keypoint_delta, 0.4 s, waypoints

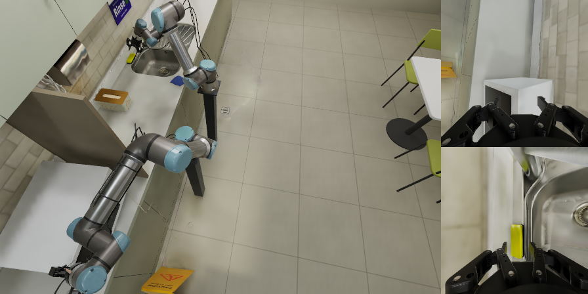R -751 1211 1614, -52 85 10, 83 53 -16, 58. L -606 993 -17, -70 71 7, -71 -70 7, 88. Camera 1293, 0 87 49, 100 0 0

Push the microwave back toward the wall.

R500500500504503500496498501 L499501500509509499489490500
